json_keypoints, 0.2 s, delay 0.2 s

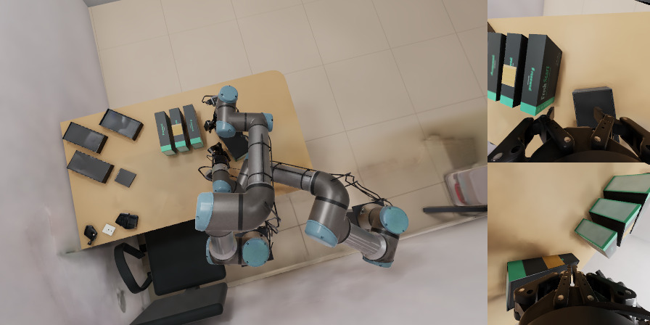R 515 365 94, 79 -7 -61, 53 59 61, 7. L 598 350 107, -10 24 -97, 20 -94 -26, 87. Camera 167 325 1441, 17 -4 -98, -22 -97 0
{"right": {"points": [421.1, 373.5, 167.4, 508.3, 357.0, 85.6, 522.4, 372.6, 101.8]}, "left": {"points": [610.0, 321.6, 223.1, 608.6, 299.8, 93.5, 586.7, 400.9, 120.9]}}

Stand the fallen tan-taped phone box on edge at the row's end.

{"right": {"points": [421.2, 373.3, 167.5, 508.5, 357.1, 85.8, 522.2, 372.3, 101.5]}, "left": {"points": [575.3, 209.5, 202.8, 573.5, 214.3, 71.4, 539.4, 304.5, 119.2]}}
